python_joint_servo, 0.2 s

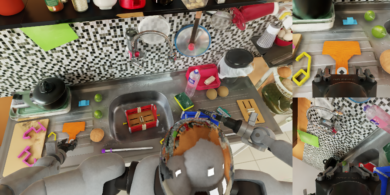R joints -75 -9 8 123 123 -9 -38, 382 -137 309, 44 89 -11, 43 -32 -84, 15. L joints 23 45 80 -125 -88 -14 1, 217 547 118, 69 13 -71, 19 -98 1, 56. Camera -108 80 1127, 54 7 -84, 12 -99 0
right.servo_j([-1.317, -0.154, 0.135, 2.140, 2.155, -0.152, -0.655])
right.gripper.move(0.015)
left.servo_j([0.402, 0.787, 1.393, -2.189, -1.542, -0.253, 0.018])
left.gripper.move(0.056)

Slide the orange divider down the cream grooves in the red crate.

right.gripper.move(0.016)
left.servo_j([0.393, 0.754, 1.391, -2.175, -1.551, -0.248, -0.005])
left.gripper.move(0.024)
